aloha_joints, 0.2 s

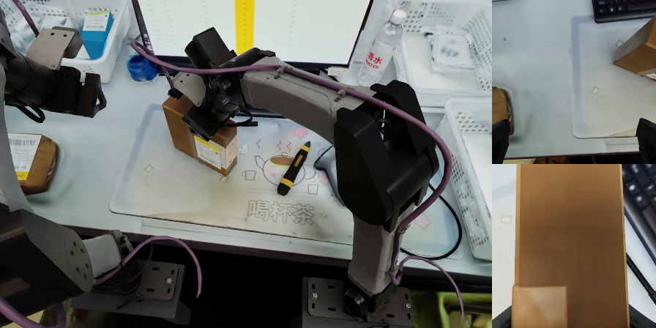R joints 45 110 87 -40 -9 -15, 314 121 140, 22 43 -88, 89 -46 -1, 47. L joints 29 69 78 -75 15 30, 244 316 272, 47 -3 -88, -6 -100 0, 90. Camera -103 -7 709, 50 3 -87, 10 -100 2
[0.509, 1.209, 1.365, -1.306, 0.259, 0.517, 1.00, 0.791, 1.920, 1.521, -0.693, -0.151, -0.264, 0.53]

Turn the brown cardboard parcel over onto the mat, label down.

[0.509, 1.209, 1.365, -1.307, 0.259, 0.517, 1.00, 0.791, 1.920, 1.521, -0.692, -0.150, -0.264, 0.04]
